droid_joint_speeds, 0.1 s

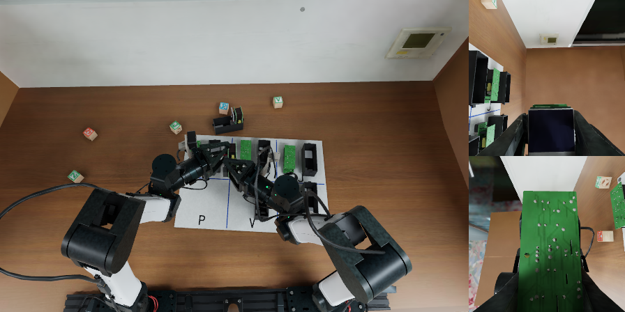R joints 28 94 25 69 -24 90, 330 3 180, 61 79 -1, -2 0 -100, 35. L joints -19 106 36 69 40 -89, 379 8 180, 52 -86 -1, 1 0 100, 35. Camera -6 -3 899, 45 -2 -89, -3 -100 0

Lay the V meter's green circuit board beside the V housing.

[-0.04, 0.00, -0.02, 0.07, -0.12, -0.05, 0.79, 0.02, 0.00, -0.02, 0.06, 0.00, -0.05, 0.23]
